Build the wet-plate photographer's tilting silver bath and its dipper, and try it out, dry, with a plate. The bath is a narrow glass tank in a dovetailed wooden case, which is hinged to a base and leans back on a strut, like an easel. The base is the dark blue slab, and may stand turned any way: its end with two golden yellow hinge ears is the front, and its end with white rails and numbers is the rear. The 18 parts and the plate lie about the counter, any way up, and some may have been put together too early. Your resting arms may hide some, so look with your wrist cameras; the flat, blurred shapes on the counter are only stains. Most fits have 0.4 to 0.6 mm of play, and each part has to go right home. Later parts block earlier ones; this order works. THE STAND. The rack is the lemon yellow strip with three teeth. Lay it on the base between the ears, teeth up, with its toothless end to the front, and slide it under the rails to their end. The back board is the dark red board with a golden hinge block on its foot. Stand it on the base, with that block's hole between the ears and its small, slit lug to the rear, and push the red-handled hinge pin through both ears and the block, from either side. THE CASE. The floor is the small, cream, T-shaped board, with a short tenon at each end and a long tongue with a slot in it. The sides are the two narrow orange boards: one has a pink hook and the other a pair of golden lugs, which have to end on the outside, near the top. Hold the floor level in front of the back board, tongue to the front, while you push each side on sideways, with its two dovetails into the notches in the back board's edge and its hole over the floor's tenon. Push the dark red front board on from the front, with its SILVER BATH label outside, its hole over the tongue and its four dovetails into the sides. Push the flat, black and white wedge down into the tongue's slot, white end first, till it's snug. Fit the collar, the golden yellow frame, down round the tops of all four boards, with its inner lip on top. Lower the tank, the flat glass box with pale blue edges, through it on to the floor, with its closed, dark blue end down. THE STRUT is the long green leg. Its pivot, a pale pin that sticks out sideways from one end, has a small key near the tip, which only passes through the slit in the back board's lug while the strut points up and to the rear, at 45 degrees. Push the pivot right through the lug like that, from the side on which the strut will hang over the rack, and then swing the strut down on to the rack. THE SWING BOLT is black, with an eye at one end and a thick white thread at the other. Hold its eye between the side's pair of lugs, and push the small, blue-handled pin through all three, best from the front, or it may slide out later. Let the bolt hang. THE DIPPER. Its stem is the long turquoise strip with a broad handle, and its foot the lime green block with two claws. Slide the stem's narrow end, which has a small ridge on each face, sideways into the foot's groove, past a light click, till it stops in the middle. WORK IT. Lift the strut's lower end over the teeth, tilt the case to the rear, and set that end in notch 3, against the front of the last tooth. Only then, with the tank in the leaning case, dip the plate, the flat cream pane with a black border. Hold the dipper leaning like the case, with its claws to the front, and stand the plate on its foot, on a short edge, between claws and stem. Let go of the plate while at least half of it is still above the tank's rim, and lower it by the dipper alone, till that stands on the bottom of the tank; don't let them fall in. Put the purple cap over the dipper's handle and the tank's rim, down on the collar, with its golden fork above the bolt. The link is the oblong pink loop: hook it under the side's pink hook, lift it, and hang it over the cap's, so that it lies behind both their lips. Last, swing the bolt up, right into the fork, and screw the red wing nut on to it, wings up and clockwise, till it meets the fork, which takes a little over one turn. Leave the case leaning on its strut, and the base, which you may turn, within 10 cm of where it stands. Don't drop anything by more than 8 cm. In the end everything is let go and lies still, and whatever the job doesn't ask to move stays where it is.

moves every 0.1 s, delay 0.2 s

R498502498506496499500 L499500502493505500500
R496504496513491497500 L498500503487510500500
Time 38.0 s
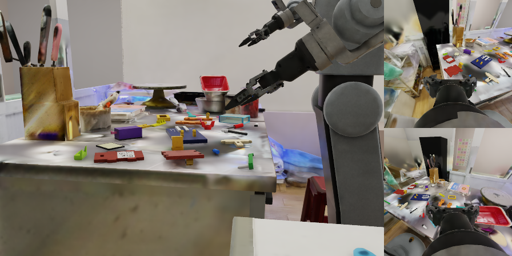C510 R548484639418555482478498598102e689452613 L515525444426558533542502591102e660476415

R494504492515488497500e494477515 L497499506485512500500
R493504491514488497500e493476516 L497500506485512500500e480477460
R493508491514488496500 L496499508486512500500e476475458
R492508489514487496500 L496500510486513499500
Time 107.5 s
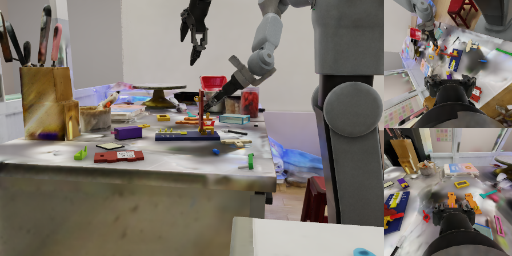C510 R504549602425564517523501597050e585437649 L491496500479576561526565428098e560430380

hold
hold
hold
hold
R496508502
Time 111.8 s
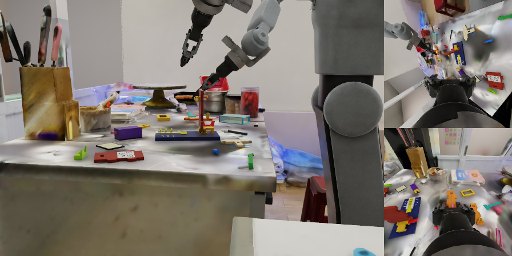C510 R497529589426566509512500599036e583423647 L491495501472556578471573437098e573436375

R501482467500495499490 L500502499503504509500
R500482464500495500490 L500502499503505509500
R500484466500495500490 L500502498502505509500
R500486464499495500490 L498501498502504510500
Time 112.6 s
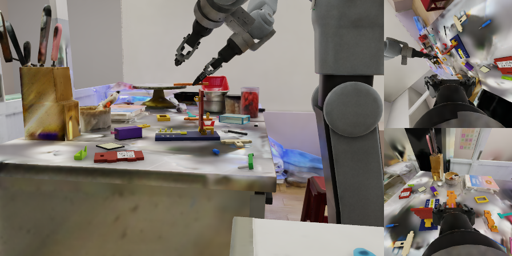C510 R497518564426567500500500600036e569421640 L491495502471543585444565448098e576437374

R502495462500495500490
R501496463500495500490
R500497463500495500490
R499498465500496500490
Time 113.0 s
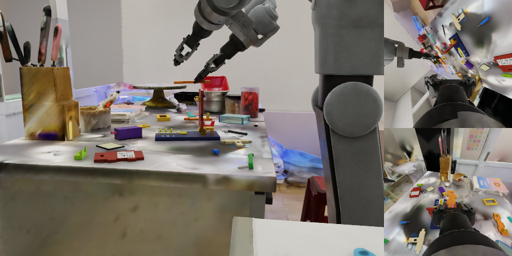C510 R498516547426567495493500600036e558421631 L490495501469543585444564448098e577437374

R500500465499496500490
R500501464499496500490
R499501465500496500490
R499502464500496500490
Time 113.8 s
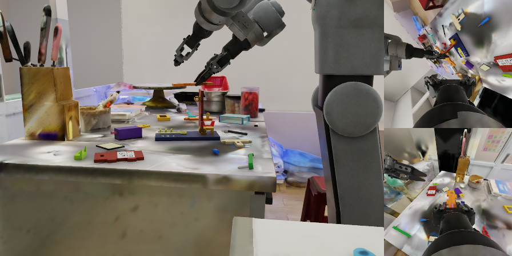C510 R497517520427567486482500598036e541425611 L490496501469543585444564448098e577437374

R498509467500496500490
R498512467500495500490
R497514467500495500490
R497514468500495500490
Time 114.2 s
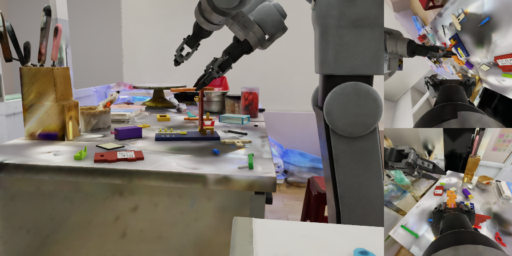C510 R497521506428567481475501597036e535430600 L490496501469543585444564448098e577437374

R496518470499495501490
R495521472499495501490e494523482
R496524475501495500490e496524484
R494528479500495500490
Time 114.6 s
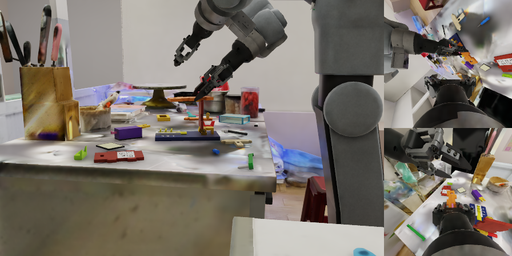C510 R495528492429566474466501594036e531437591 L490496501469543585444564448098e577437374

R493531482500494501490
R493533488501495501490
R489530502500497500490
R485527516
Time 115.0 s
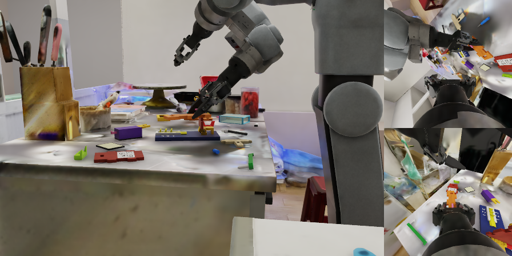C510 R493538485431565469459501591036e531443587 L490496501469543585444564448098e577437374

R482524524
R489514515501500500490
R492511513
R491510513
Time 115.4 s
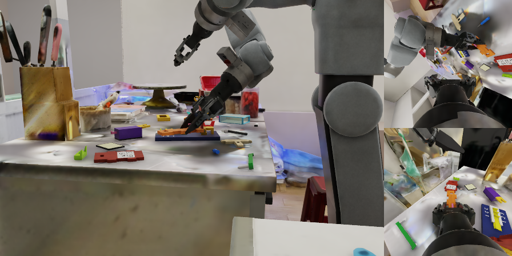C510 R489547490432565467458501591036e532447590 L490496501469543585444564448098e577437374

R490511515
R492509512
R494508510
R494506509
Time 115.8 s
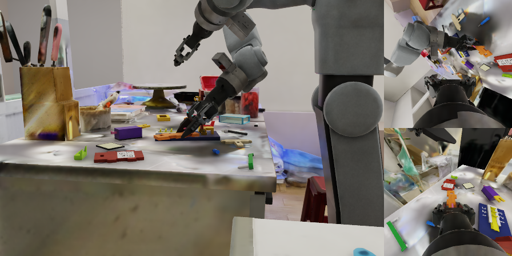C510 R486550493432565467457501590036e532448592 L490496501469543585444564448098e577437374

R495505508
R496504506
R497505506
R497504506
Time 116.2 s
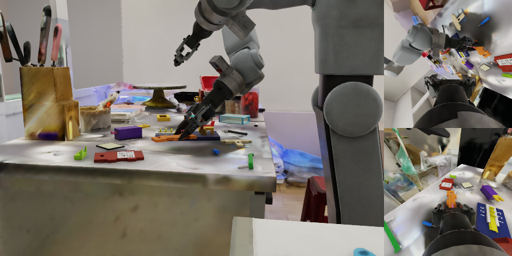C510 R484552496432565467458501591036e533448593 L490496501469543585444564448098e577437374

R496504507
R496504505
R498503504e499497498
R499502503e499496497
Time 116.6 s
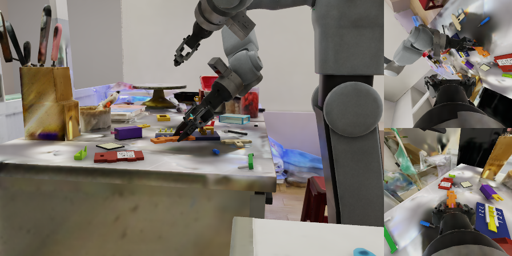C510 R483553497431565467458501591036e533448593 L490496501469543585444564448098e577437374

hold
hold
hold
hold
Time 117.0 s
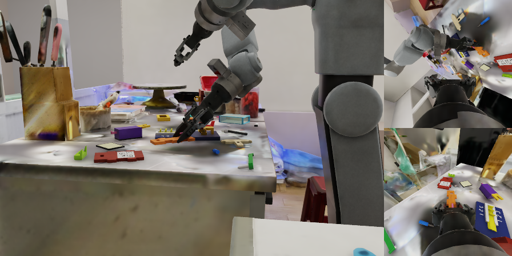C510 R483554498431565468458501591036e533448593 L490496501469543585444564448098e577437374

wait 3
R500502500
R500504500
R501505500
R502505500
R502505499
R501505499
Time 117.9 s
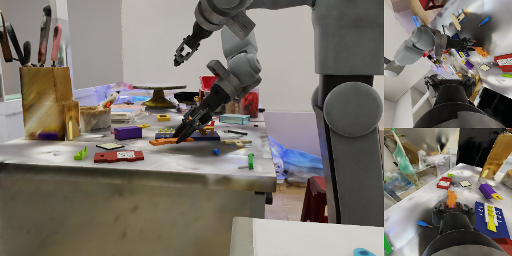C510 R483555498431565468458500591036e533448593 L490496501469543585444564448098e577437374

R501506499500500501490
R501505500
R503506500
R501506500
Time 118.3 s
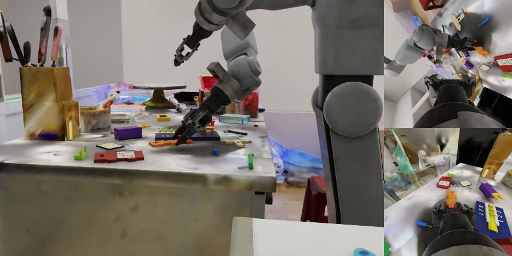C510 R483556498431564468458500591036e533449592 L490496501469543585444564448098e577437374

R501506500
R502505499
R502503499
R502502499
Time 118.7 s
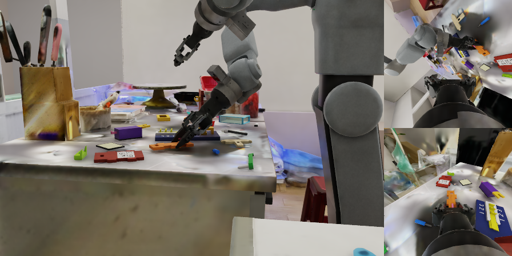C510 R483558498430564468458500591036e533451592 L490496501469543585444564448098e577437374

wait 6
R500500500500500500514
R500499500500500500513
R499499501500501500511
hold
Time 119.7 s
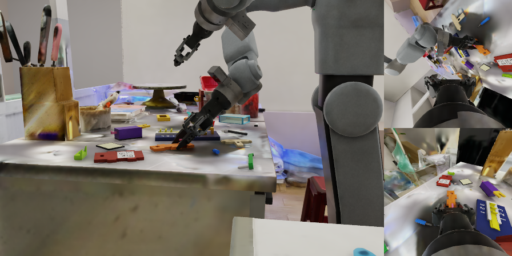C510 R483558498431565468458500591045e533451592 L490496501469543585444564448098e577437374

R504495503
R509491504
R517483508
R522478511
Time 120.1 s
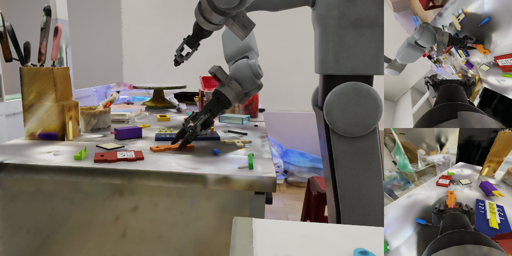C510 R485557499430565469459500591048e533450593 L490496501469543585444564448098e577437374

R515477500
R506477488
R498475480
R497475478500499501500
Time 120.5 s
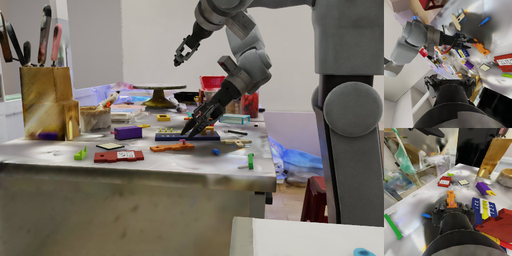C510 R490549500430565469459500591048e533445594 L490496501469543585444564448098e577437374

R498469490507495503500
R500464501512491504500
R499472503508493503500e502482508
R501474507509493503500e504486513
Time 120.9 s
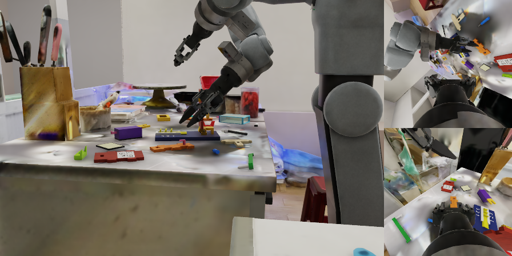C510 R489537496431566470452489587048e532436593 L490496501469543585444564448098e577437374

R503472514512492504500
R501476508507494504500
R501478511508494503500e506487515
R503474519513491503500e509483520
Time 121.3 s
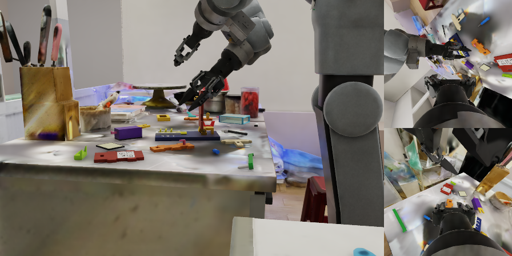C510 R490528499430566472446477581048e533428596 L490496501469543585444564448098e577437374

R500478512508495503500
R502480514508494503500
R505478522512490503500e512479519
R501481517508494503500e511490519
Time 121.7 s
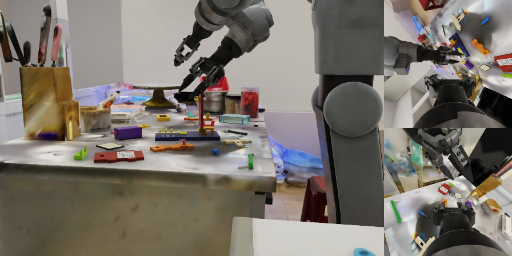C510 R491520506431568475438462568048e537421602 L490496501469543585444564448098e577437374

R503484518508495503500 L503504501496501494460
R506482524512491503500 L506508503492501488460
R503484520508493502500 L502502504495501493460
R503486522508494503500 L503505504495500493472
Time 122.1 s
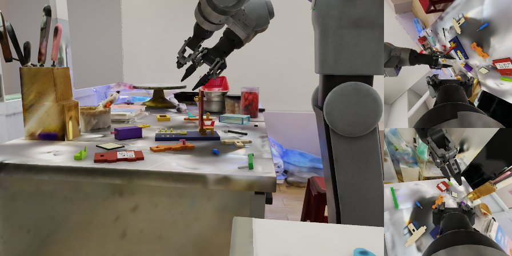C510 R492513514431569477433451555048e542413607 L492498502475551582450566444064e574436375

R505486529512491503500 L506511503491499489484
R504488523509494502500e517462500 L505505504494501493493
R503488525509495502500e519459496 L505506505494501493500
R506489530513491503500 L507513505491499489500
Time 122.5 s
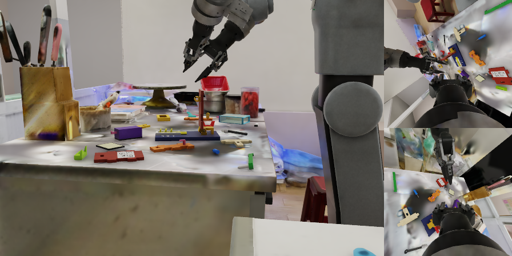C510 R493509523431569479430443544048e548403611 L494501503481560578457566438043e568435377

R503490526510493502500 L506508506493500492500
R505493527509494501500e523465495 L506509505494499493500
R505491533511492502500e528459491 L508513505491498490500
R504492530510493502500 L508511506493500492500
